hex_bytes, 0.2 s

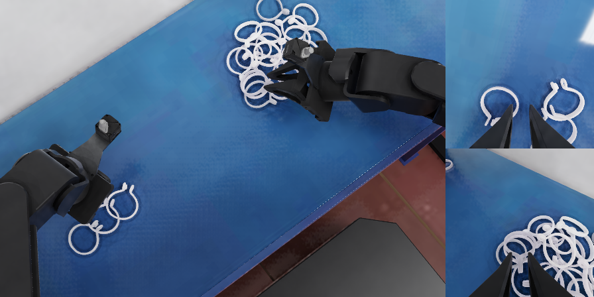R 77 843 331, -79 58 21, 25 0 97, 17. L -196 862 176, 10 98 18, 81 2 -59, 19. Base. Camera 885, 0 97 26, 100 0 0

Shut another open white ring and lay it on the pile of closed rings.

7FF8077FC7F97FE7FBCF17E78008468038008AACD0800800800
